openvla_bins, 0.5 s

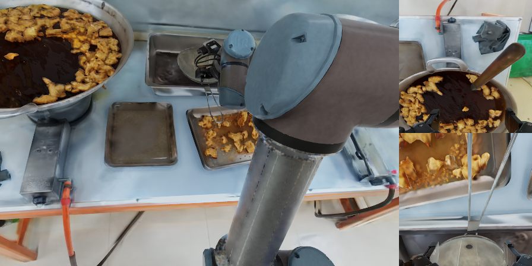R 53 -197 951, -16 9 98, -99 -3 -16, 88. L -461 -136 388, -23 11 97, -97 0 -23, 87. Camera 829, 17 -56 -81

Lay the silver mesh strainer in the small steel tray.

129 128 127 128 128 128 255 128 128 128 128 128 128 255
